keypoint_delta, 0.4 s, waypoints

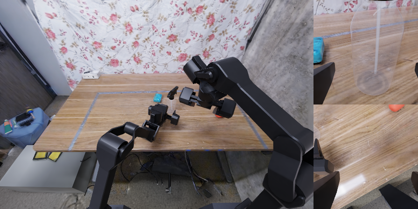R 186 387 348, 23 90 38, 88 -2 -48, 76. L 57 580 514, 44 24 86, 89 -1 -46, 85. Camera 644, -1 72 69, 100 2 0

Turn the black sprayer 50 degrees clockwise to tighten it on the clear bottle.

R499500501504499497497499501 L496489493504502498495501501
